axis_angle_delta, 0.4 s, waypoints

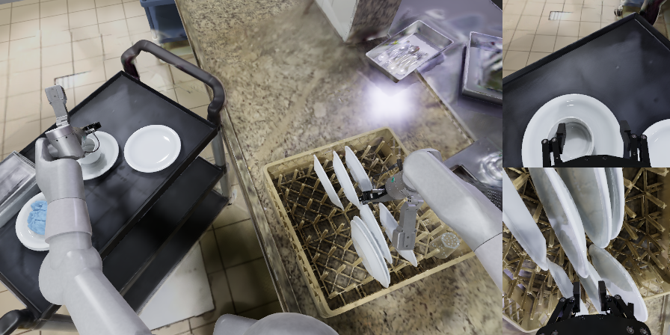R 502 -188 228, 16 13 -98, -29 95 8, 22. L 582 725 189, 59 44 -68, 60 -80 1, 69. Camera 92 61 1041, 48 10 -87, 21 -98 0

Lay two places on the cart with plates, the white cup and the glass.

right position: 0.0 -0.1 0.4; rotation: -0.66 -0.62 -0.43 0.3; gripper: 2.2
left position: 0.0 0.0 0.0; rotation: 0.23 -0.97 0.09 0.1; gripper: 7.0
